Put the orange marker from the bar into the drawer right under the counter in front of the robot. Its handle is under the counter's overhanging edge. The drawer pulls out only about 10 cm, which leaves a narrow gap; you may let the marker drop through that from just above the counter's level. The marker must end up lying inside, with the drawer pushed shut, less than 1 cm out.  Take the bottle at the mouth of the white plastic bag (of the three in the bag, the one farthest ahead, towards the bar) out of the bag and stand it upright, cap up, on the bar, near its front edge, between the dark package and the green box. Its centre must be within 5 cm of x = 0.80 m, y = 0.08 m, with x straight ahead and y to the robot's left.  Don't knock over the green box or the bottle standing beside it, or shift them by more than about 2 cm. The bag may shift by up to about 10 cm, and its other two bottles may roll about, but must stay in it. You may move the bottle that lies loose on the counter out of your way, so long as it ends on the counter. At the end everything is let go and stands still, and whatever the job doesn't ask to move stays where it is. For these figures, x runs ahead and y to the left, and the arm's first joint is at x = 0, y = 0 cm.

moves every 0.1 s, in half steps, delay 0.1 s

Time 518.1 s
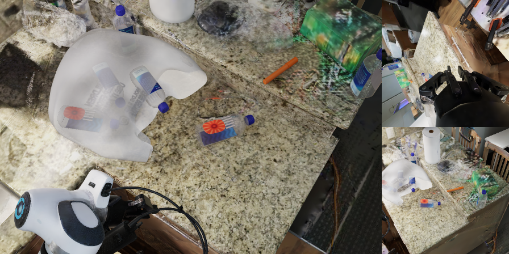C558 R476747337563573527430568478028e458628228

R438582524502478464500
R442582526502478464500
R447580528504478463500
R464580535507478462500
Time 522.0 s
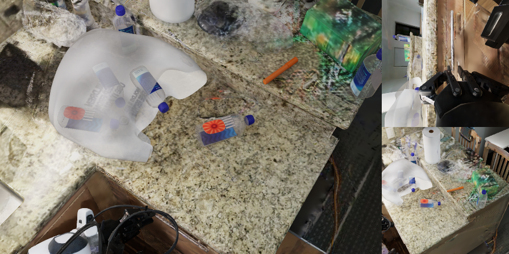C558 R473787349579538549476592467028e416671243

R521506507
R520504504
R516502502
R513500501
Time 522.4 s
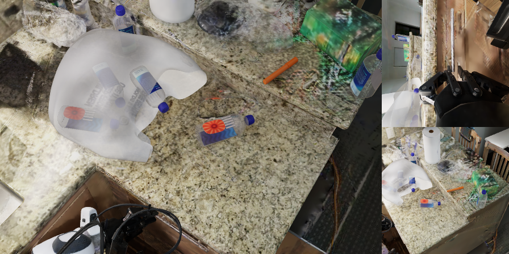C558 R475788350579538549476592467028e415673244

R512500498
R510500497
R510500497498500499495
R508498497498500499495
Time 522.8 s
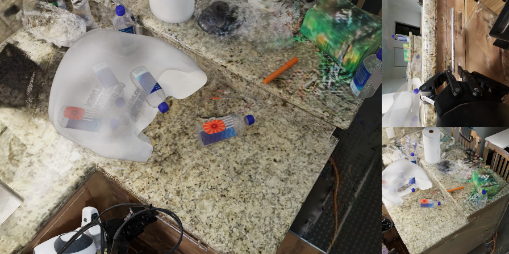C558 R476788351579538549476592467027e415674245

R505498498498500499473
R503498499498500499477
R500500500500500500480
R498502499498500499487
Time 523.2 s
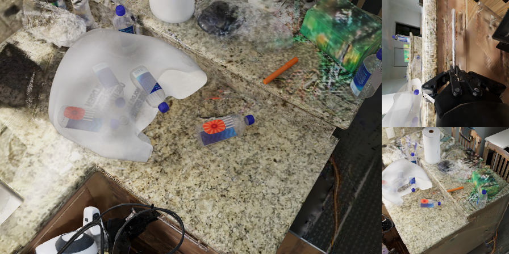C558 R477788351579537549477592468013e415673245

R498502499498500499487
R498502499498500499487
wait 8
R490502487494500504490
R482502475488500508490
R470502457476500516490
R458502439462500525490
R447502424452500532490
R440504415446500536490
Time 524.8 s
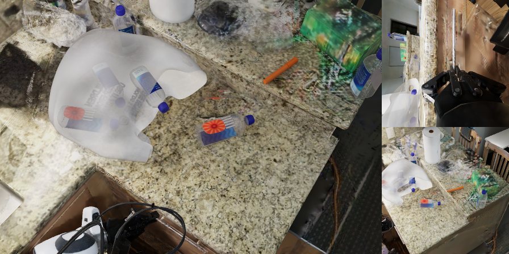C558 R475788348577544547473588462013e416668246

R450502427457502530490
R451502430458502528490
R455502436461500527490
R459502442462500525490
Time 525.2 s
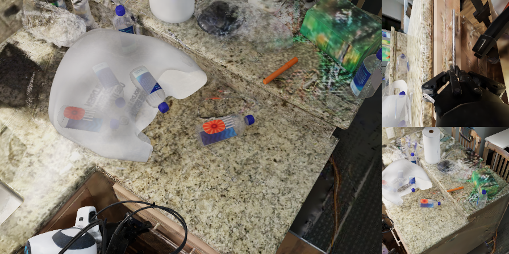C558 R470788341571560537463577448013e422653251

R468502452470500520490
R469502455473500519490
R472502458475498518490
R471502460476498516490
